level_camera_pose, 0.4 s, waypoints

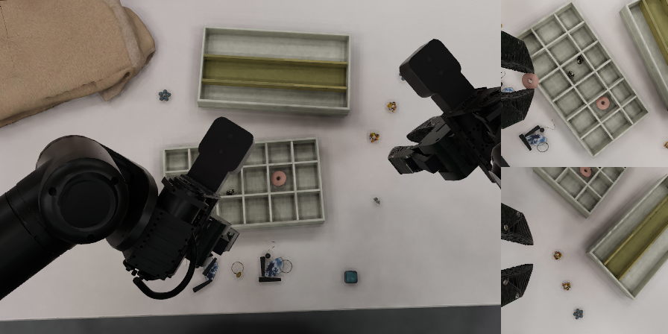R 215 868 266, -23 94 25, 74 0 68, 25. L -52 875 157, 13 97 20, 85 -1 -53, 21. Camera 943, 0 97 26, 100 0 0
R554717317477594525574500568025 L487719289513597520585499447021

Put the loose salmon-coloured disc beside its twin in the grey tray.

L499719298520594527582499443014
